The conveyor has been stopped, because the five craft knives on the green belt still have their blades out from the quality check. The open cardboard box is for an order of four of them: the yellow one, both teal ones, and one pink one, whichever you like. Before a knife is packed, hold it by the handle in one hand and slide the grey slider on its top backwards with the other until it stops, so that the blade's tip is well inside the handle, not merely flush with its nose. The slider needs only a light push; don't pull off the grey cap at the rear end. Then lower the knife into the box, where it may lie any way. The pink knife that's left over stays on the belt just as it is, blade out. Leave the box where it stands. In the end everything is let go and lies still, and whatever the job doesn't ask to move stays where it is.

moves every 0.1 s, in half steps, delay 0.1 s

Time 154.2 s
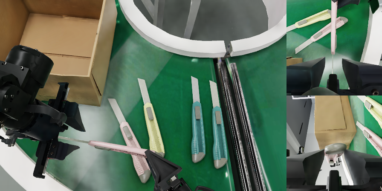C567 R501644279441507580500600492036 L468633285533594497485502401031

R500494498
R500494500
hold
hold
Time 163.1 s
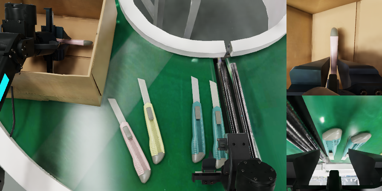C567 R547663284498571570400499498052 L446662362528578556494560420012

L504498504
L502496504
L502496504
L504496504
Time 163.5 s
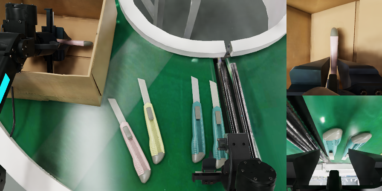C567 R547664284498571570400500498052 L446663362528578556494560420012

L502496504
L500496504
hold
hold
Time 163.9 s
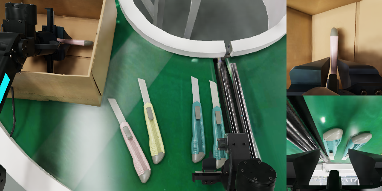C567 R547664284499571570400500498052 L447662362529577556493560421012

hold
hold
R500518500 L500502500500500500519
R502534500 L500502500500500500519
R502534498 L500498500500500500512
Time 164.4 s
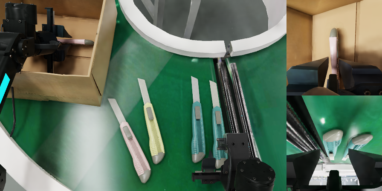C567 R547666284499571570400500498052 L447662362529577557493561421023

R502524498 L500496498
R502512502 L500482498502500500500
R502510500 L500468498506500499500
R502504500500502500469 L500440500512500499500
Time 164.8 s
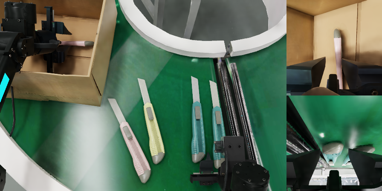C567 R547670284499571570400500498052 L447661362529577557493561421029

R502502498500502500469 L500414504516500498500
R502504496498500500482 L500392504520500498500
R500504496500500500486 L500384500522500498500
R500498496498500500487 L498378496524498498500
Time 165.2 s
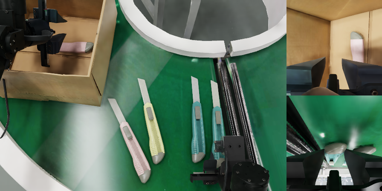C567 R547670284499571571400501498036 L448644363530570565493570428029

R502492496498500500487 L497376494524498498500
R501474492 L507392469514498499500
R501454494502498498490 L518408442
R489450495507488487490 L534434414494498501500
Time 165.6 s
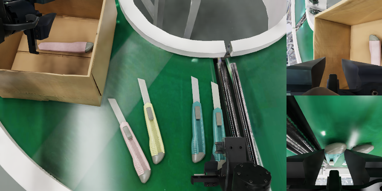C567 R547667283499572570400501498036 L448621359530561574494578438029

R479456492510478477490 L544454399486498501500
R471468489513468467490 L545474393480498502500
R471472491516466462490 L541486389478496502500
R469474495518464460490 L539494386474496503500
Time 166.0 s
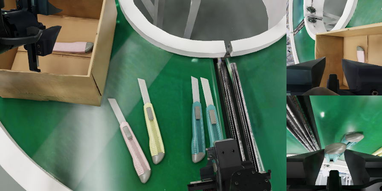C567 R543660281498567574403516483036 L457611341531566569492574433029

R468470497520464460490 L539496386472496503500
R466472497520464462490 L536506382468498501500
R466474497520464462490 L532516380464498502500
R464474498522464462490 L524532381456498502500
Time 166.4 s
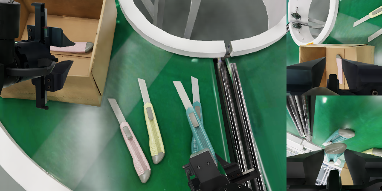C567 R536656279495560580416542464036 L466610319531577556491561421029

R462474500524464463490 L518544380450500503500
R460474500527464465490 L505564389444502502500
R458472502529464465490 L494576400442504500500
R454472503531464467490 L488572419448504499500
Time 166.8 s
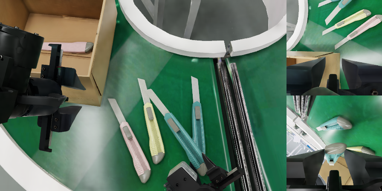C567 R529653278489550586438564454036 L470618299531590530488535407029

R452470503533462470490 L487564431454504499500
R450470503535462472490 L489548447464504498500
R446470503538460474490 L491538455472504499500
R442470504540460478490 L493526467480502500500
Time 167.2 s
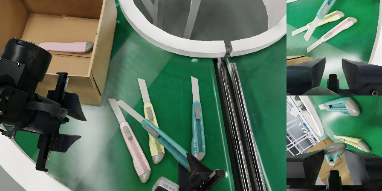C567 R521651278477537590464583457036 L469630289533594505486510402029

R440468504540462482490 L493516475484502502500
R440466504542462482490 L494508482490500501500
R442466502542460482490 L495502486494500501500
R448470501537464484490 L495500490
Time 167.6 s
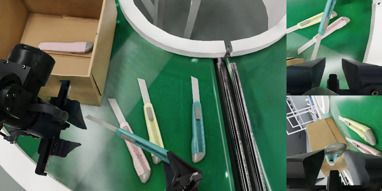C567 R511648278459521589485594471036 L469633287533594498484504401029

R454472501533468487490 L495500490
R466478501527476489490 L495500490
R472482501521482492490 L495500490
R482488500514488495490 L495498490
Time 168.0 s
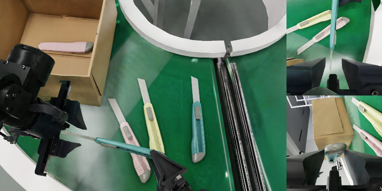C567 R503644279444509583497599487036 L468633286533594498484503401029

R488492497510490497490 L497500494
R492494497504494500490
R496494498
R498496500
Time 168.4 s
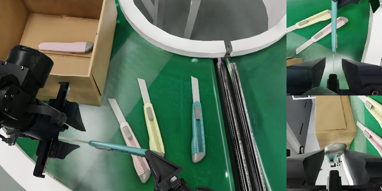C567 R501643279441506580500600492036 L468633285533594497484502401029

hold
hold
hold
hold
hold
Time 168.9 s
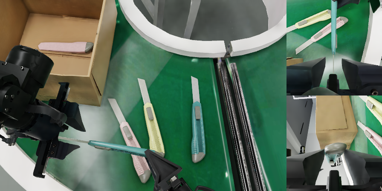C567 R501643279441506580500600492036 L468633285533594497484502401029

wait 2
L508520501498498502500
L516542502
L521546504
L519538508500500502500
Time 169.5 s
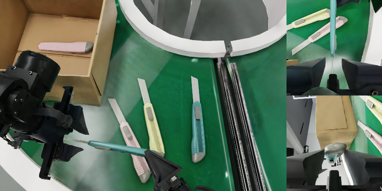C567 R501643279440506580499600492035 L470638285533594495485500401029

L511524509
L507518505
L502508504502500502481
L500504504502500500481
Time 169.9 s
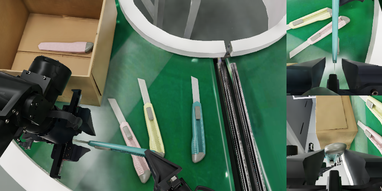C567 R501643279440506580499600492035 L472642285532595495485500401025

L500502502500500500489
hold
hold
hold
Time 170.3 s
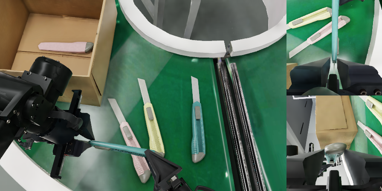C567 R501643279441506580499600492035 L472643285532595495485499401011

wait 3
R498500498 L508498501
L514498499
R494500497502496500490 L524498496500502498500
R491498495 L532498495500502496500
R487498493500492498490 L545496491499502492500
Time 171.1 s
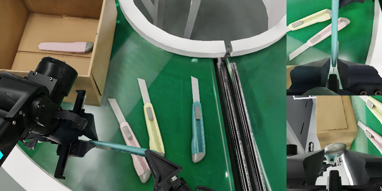C567 R501643279441506580499600492035 L474643285531595495485499401011

R485498491500490498490 L557494488499502490500
R481500490500488500490 L563492488499502488500
R477500488500488500490 L567490487499504486500
R470498485502484500490 L579488482496506482500
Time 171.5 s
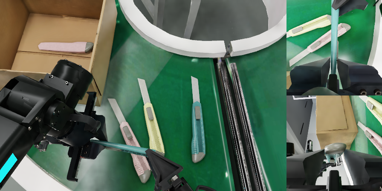C567 R501643279441506581499600492035 L479643285530595496485500401011

R464498482502480500490 L594484474496508476500
R460496480500478500490 L594482474493508475500
R458496478500478500490 L592480477493508473500
R455496474500476500490 L600480472493508471500
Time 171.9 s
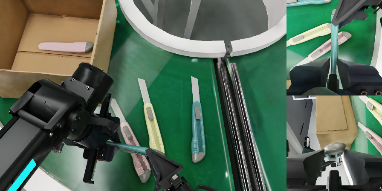C567 R501643280441506581499600492035 L487643284530595496484501401012

R451496473502472500490 L605478469493510469500
R447494471502470500490 L609476469493510469500
R442494468502468500490 L613474466493512467500
R440494466502466500490 L609474467492512465500
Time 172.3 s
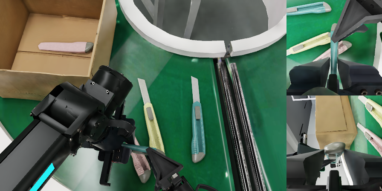C567 R502643280442507581500600491035 L494643283530595496485501401012

R436492462502464502490 L605472465492514463500
R436492462502464502490 L597472466492514463500
R436490460504464502490 L593470464492514463500
R434490460504464502490 L593468464492516463500
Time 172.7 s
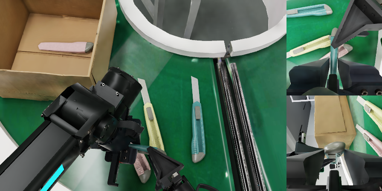C567 R502644280443508581500600490035 L496644283530595497486501401013

R434488460504464502490 L593468464492516461500
R434488460504462502490 L593470464492516461500
R434490460504462502490 L593470464492516461500
R434490460504462502490 L591470465492516461500
R434490460504462502490 L593468464492516461500
R448492467504470502490 L565476471493512471495
R465494475504480502490 L538484476496508480490
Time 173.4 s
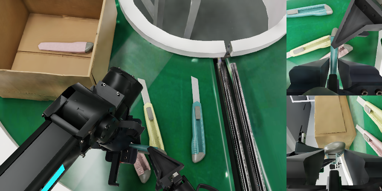C567 R502644281443508582500600490035 L496644283529596497486501401013

R476496480504486502490 L520490482497504488490
R487496487504492502490 L501498488500502496490
R491498491502494502519 L501500492500502498490
R493498495500496502519 L500500496
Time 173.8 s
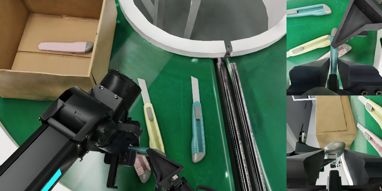C567 R501643279441506581500600492037 L496643282530595497486502401012

R498500496500498500513 L498500498500500498504
R506504497 L496500498
R519504490 L482490504504500500490
R535504484 L471482509506502499490
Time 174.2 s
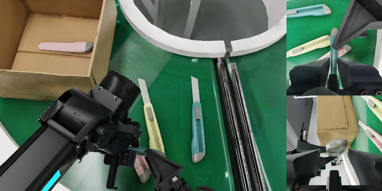C567 R501643278440506580499600492052 L495643281530595498486502401012

R545506485493508507500 L458466522514500499504
R551508487487514513500 L451454533522500500500
R548512497478524524500 L447434548532498501490
R545512506473530533500 L446420558540496502490
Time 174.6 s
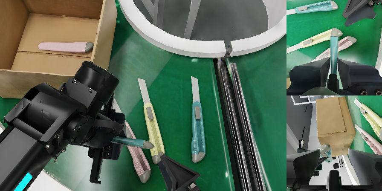C567 R509643276444507583493599487052 L488636286531595508487512402012

R541514510469534535500 L445414568545496504504
R537518510465534536500 L447410574544496502500
R533524511463536536500 L446424584542496502490
R533526511463536536500 L445436590542498502490
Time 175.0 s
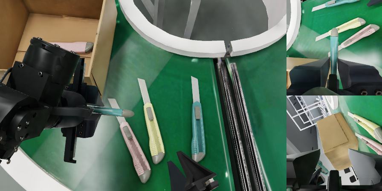C567 R516644277459511591468591474052 L478620299530590533491537408012

R533526513466536538500 L444452600540498502504
R533524513466536538500 L445460608540500500500
R529524511465534536500 L447474612536500500490
R529524511465534536500 L451482614534502501490
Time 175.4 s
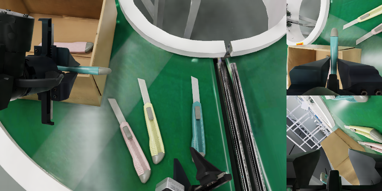C567 R522647280476523594442574467052 L466612317528579554494558418012

R529526509463534536500 L457492613532504499504
R529526509463536536500 L457498615530504497500
R529526509465536534500 L457506615528504497500
R531528507465536534500 L459510613526504499500
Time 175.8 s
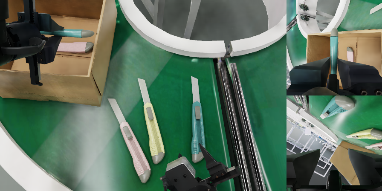C567 R526649283488538592420551468052 L456613339528569567495570429012

R531528507465536534500 L463522606522504500500
R531526507465536536500 L464536602518506500500
R529528507465536536500 L474564577506504499500
R527530505465534536500 L483590552496504500500
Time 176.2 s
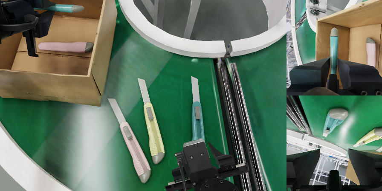C567 R531653285497555584405525480052 L448621358529562573496577436012

R521530504469530531500 L496604524486504501500
R516530502473526527500 L505608510480504502490
R506534501482518518500 L504600498480504504504
R500540500487512509500 L503592494482504504500
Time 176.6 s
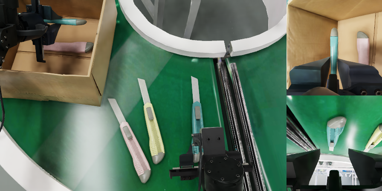C567 R534658287499568573400504495052 L446642362529570565495569428012

R496532500494504503500 L501574494486504503500
R494520503 L501564494486502501500
R496508504 L502546496490502501500
L502536496494502501500
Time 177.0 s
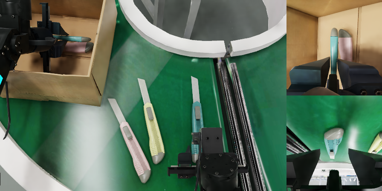C567 R534663287499571570400500499052 L446657360528578556494560420012

L502524498
L502516502498502502500
L502506504
hold
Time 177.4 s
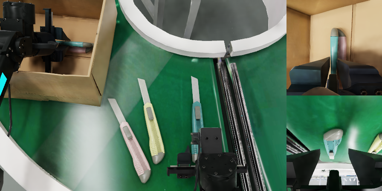C567 R534663287499571570400500499052 L447661360528579554494557418012

hold
hold
hold
hold
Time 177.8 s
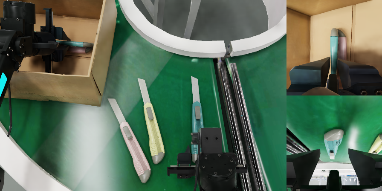C567 R534664287500571570400501499052 L447661360528580554493557418012

hold
hold
hold
hold
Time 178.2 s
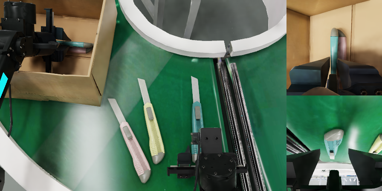C567 R534664287500571570400501499052 L447661360528580554493558419012

hold
R500516500 L500500500500500500519
R500534500 L500502500500500500519
R500536498 L500498500502500498512
R500524500 L500496500
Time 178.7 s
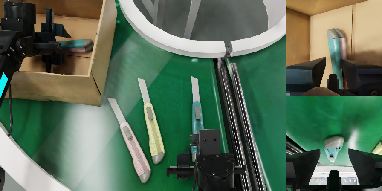C567 R534668287500572570400501499052 L447661360528579554493558419029

R500512502 L502476502504500500500
R500508502 L503456506508500499500
R500504500500502500469 L501430510516500496500
R500504498498500500469 L501412512520500496500
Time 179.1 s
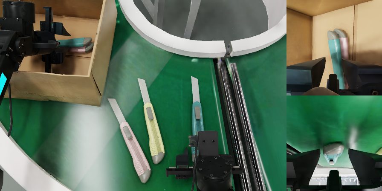C567 R534670287500570571400501499046 L447658361528578556493560420029

R502504496498500500482 L503390512526500495500
R502504496496500500487 L503382508526500495500
R502498496498500500487 L502374502526500495500
R501494494498500500487 L502372496524500496500
